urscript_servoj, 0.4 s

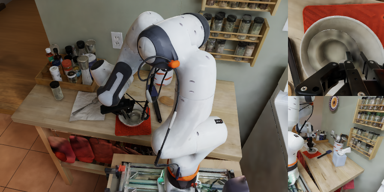R joints 20 8 25 -144 -25 136 60, 302 259 48, 0 -32 -95, -10 94 -32, 17. Camera -449 115 964, 70 5 -71, 8 -100 0
servoj([0.3499, 0.1410, 0.4446, -2.5174, -0.4407, 2.3753, 1.0473])
rq_move(206)

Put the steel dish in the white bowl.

servoj([0.3554, 0.1490, 0.4325, -2.5236, -0.4828, 2.4100, 1.0968])
rq_move(255)
